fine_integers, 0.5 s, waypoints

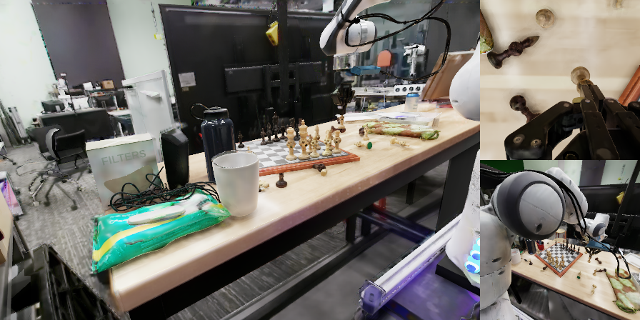R 547 -295 120, -1 1 -100, -2 100 1, 7. Camera -70 582 273, 82 -48 -31, -53 -84 -9
54652,-29548,12003,375,-31362,-83,728

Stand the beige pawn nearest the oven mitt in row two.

47309,-10358,21205,2952,-31232,-186,0
